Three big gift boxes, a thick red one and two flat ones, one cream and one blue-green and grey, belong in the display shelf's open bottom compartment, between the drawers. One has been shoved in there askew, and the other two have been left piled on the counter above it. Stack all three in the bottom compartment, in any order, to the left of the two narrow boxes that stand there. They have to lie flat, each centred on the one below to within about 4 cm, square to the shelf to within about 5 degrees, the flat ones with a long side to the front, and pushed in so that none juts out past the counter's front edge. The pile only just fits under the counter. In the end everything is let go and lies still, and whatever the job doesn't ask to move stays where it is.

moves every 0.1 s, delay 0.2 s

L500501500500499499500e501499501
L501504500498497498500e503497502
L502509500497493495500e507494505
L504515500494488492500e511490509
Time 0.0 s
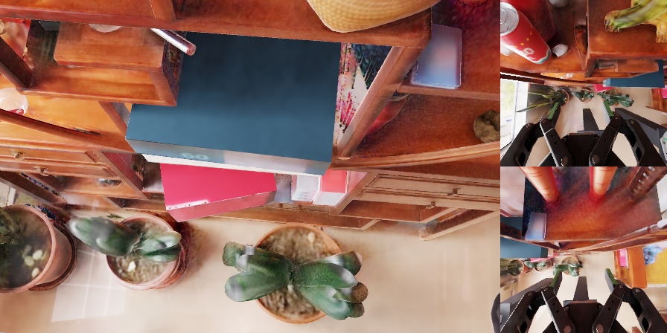C575 R591629289505589546600500490091e562580142 L410624305504588547600500493090e416582155

L507522500491483489500e516485515
L509528500489478486500e521480520
L510533499486474483500e524477525
L511537498483469481500e525474530
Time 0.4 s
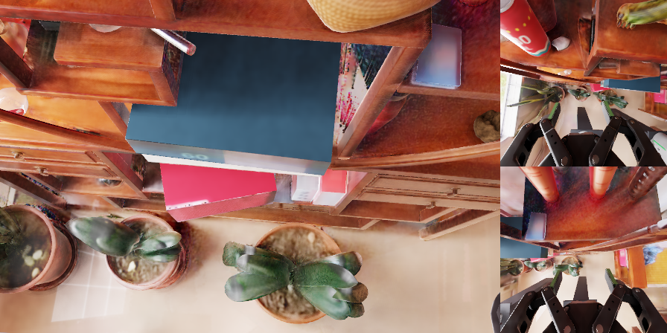C575 R591629289505589546600500490091e562580142 L412630304506591542599489509090e419579158

L512541497481465480500e526472535
L514544497479462478500e526471540
L516547497478459477500e525471545
L518548497476456476500e523471549
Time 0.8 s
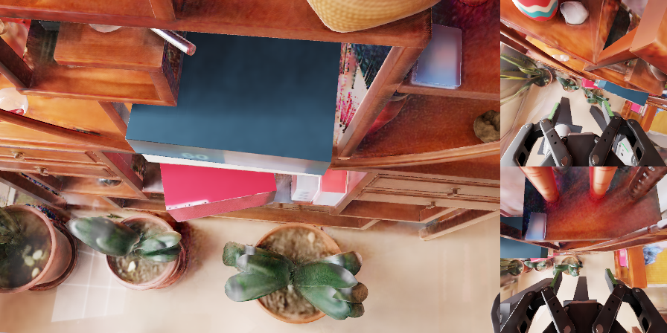C575 R591629289505589546600500490091e562580142 L414641303512594531589476539090e426573164

L519549496474453475500e520471553
L522549496472451475500e516472556
L523548496471449474500e512474559
L526547496470448474500e508476560
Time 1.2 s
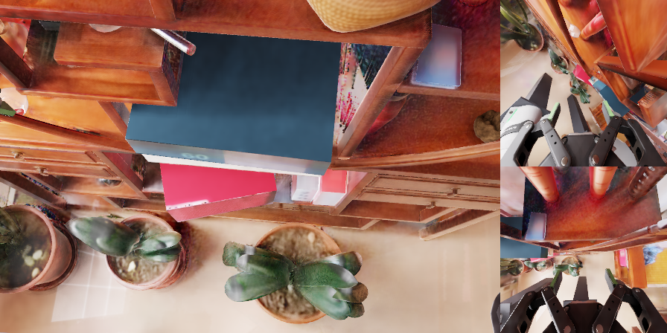C575 R591629289505589546600500490091e562580142 L419656301525596516555473579090e433566177

L528545497468448474500e504478561
L529541498467448473500e499481562
L530537499466448473500e494483562
L531533501465449473500e489485560
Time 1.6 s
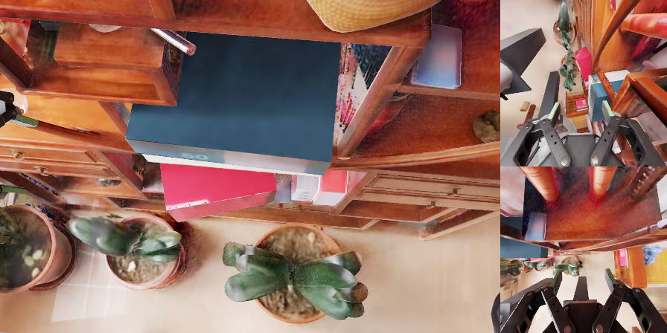C575 R591629289505589546600500490091e562580142 L427672298546589504494498600090e436560194

L532529503464451473500e485488558
L532525506464453473500e482490556
L531520508465455473500e478493553
L530516510465458473500e476495548
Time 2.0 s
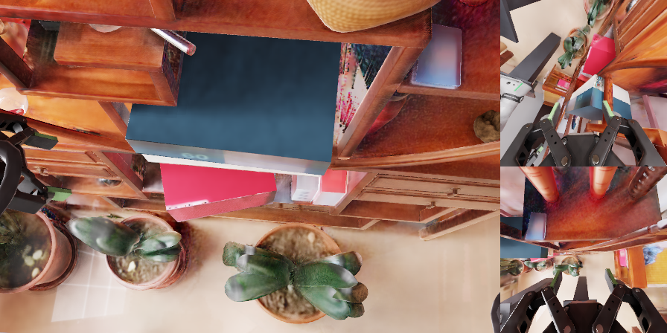C575 R591629289505589546600500490091e562580142 L435680297563577503455533583090e434557207

L528511512467461473500e474497544
L526508513468464474500e473498539
L523504515470467475500e473500534
L521501515473471477500e474501530
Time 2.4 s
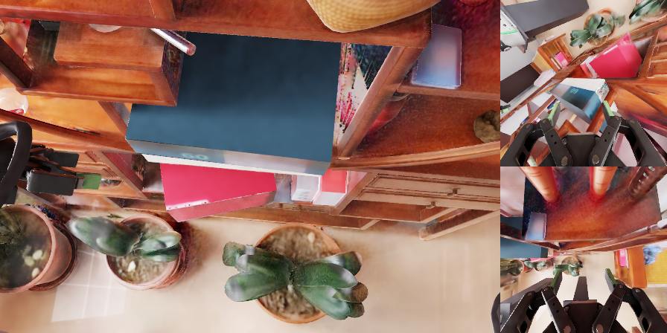C575 R591629289505589546600500490091e562580142 L444686299579560511441571538090e428555221

L518499515476475478500e476501525
L516498514479478481500e479502521
L513497513482482483500e481502517
L510496511486486487500e485502512
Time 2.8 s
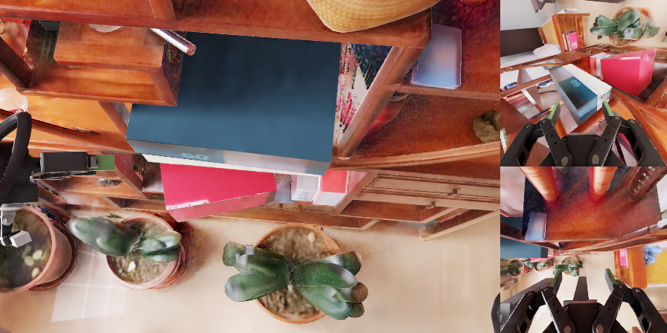C575 R591629289505589546600500490091e562580142 L448686302585549518449586508090e423555228

L508496508490491490500e490501509
L505496507494494493500e494501505
L504495506496497496500
L503495505498498497500
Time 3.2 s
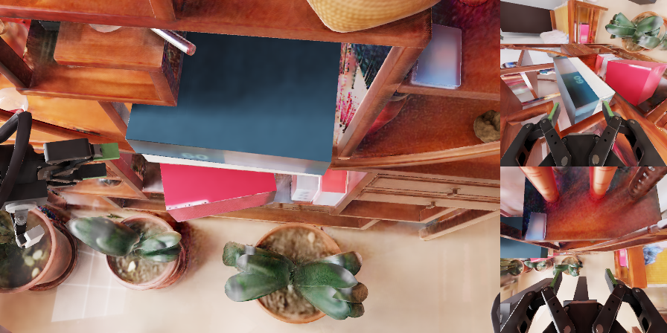C575 R591629289505589546600500490091e562580142 L450687303588543522458590493090e419556231

L503495505498499498500
L503495505
L502496505
L501497504
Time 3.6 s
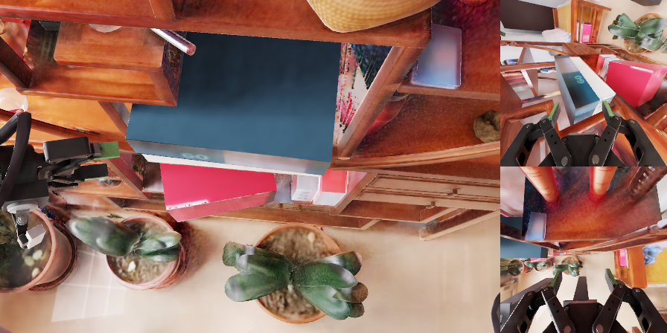C575 R591629289505589546600500490091e562580142 L450686304588542523459591491090e419556232

L500498502
hold
hold
hold
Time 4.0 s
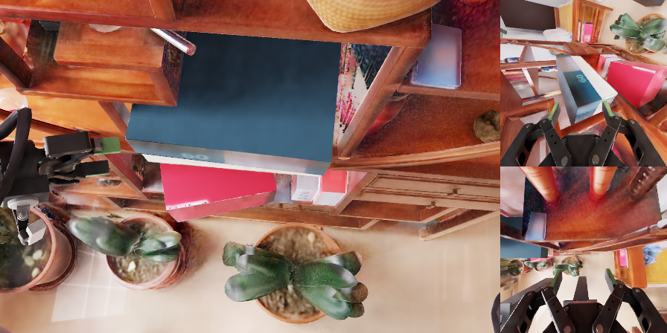C575 R591629289505589546600500490091e562580142 L451685305588541523460591490090e419556232

hold
R500501500500501501500e499499501
R498504500499503502500e497498503
R496509499497507505500e494495506
R493515499495512509500e489491510
R490522498493517512500e484488514
R488528497491521515500e479485519
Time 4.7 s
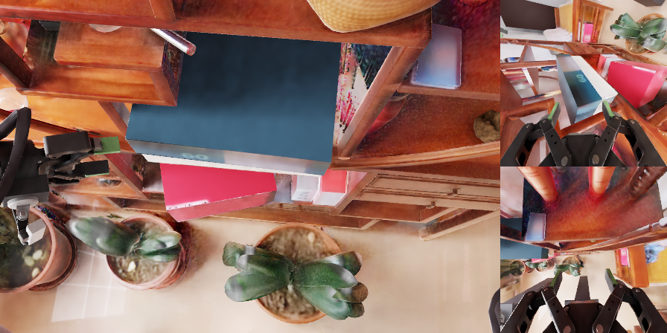C575 R590630289503589545599503486091e561579144 L451685305588541523460591490090e419556232

R486534496489526517500e476482523
R484538496487530520500e474480528
R481542495485534522500e474479532
R479545495483538523500e475478537
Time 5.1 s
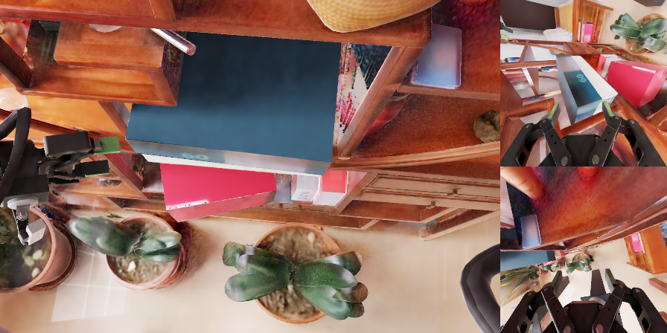C575 R585640289496593536589520459091e556574150 L451685305588541523460591490090e419556232

R477547495481541525500e476477541
R474548495480544526500e477477544
R472549494478547527500e480478547
R470549494476549528500e483479550
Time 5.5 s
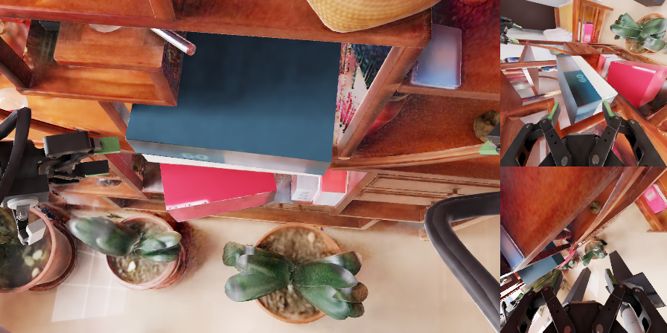C575 R578654288483596524558530424091e550568161 L451685305588541523460591490090e419556232

R467548494474550528500e486480552
R465546495473551529500e490481554
R464543497471552529500e494483555
R462540498469553530500e498484555
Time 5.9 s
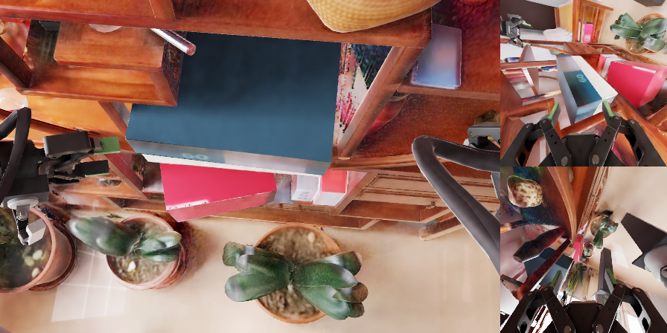C575 R569667287467593516512521403091e546563173 L451685305588541523460591490090e419556232

R462536500468552530500e503486554
R461531502467551530500e507488553
R462526505467550530500e510490550
R462521507467548531500e513492547
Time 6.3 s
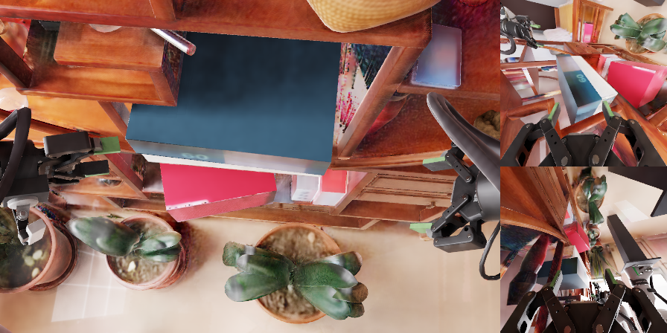C575 R557680287444582513454482413091e547558190 L451685305588541523460591490090e419556232

R464517509467546531500e516493544
R467513511468543530500e518495541
R469509512469540530500e519496537
R472505514470537529500e520497533
